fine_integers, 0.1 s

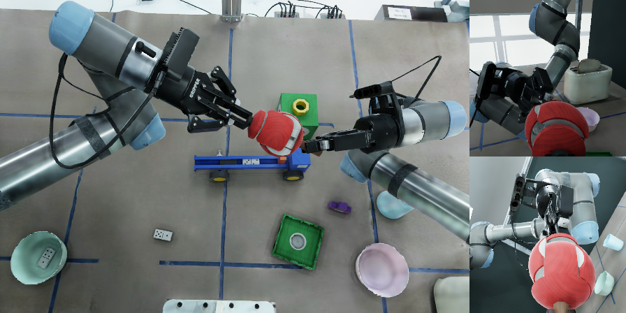R 416 -166 274, -26 96 9, 40 19 -90, 16. L 453 -36 310, -26 -87 -43, -96 28 0, 17. Camera 195 -22 807, 35 0 -94, 2 -100 1
41567,-16599,27433,-13907,-5184,-1493,1570,45276,-3647,30960,12625,-16858,7960,1736

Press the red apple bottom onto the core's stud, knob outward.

41573,-16603,27422,-13913,-5177,-1494,0,45352,-3938,31030,12604,-16858,7996,12
